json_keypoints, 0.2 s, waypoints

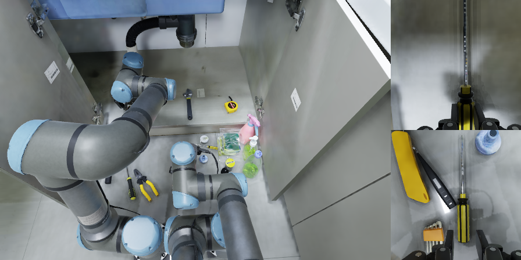R 229 -12 82, 13 -4 -99, -30 -95 0, 28. L 559 246 142, 0 27 -96, 1 -96 -27, 19. Camera -132 -23 1007, 54 -4 -84, -7 -100 0
{"right": {"points": [213.2, -7.7, 200.9, 236.7, 10.6, 82.2, 221.9, -35.5, 82.1]}, "left": {"points": [558.6, 213.5, 257.0, 558.8, 227.2, 136.2, 558.6, 265.1, 146.9]}}

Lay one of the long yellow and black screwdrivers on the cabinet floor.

{"right": {"points": [211.6, -7.7, 200.6, 236.2, 10.5, 82.1, 222.0, -35.5, 81.9]}, "left": {"points": [558.8, 213.4, 254.2, 558.8, 236.5, 136.0, 558.7, 255.7, 141.5]}}
